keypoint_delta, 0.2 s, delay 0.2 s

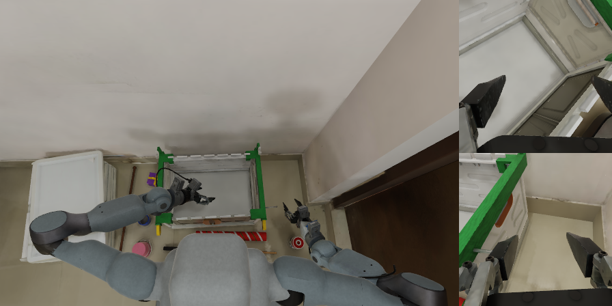R 309 1237 244, -25 57 78, 95 0 31, 60. L -84 1231 285, 60 76 26, 72 -36 -60, 94. Camera 1568, 1 93 37, 100 -2 0

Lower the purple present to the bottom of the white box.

R500500500496500499504500501 L457488523501500530470515490
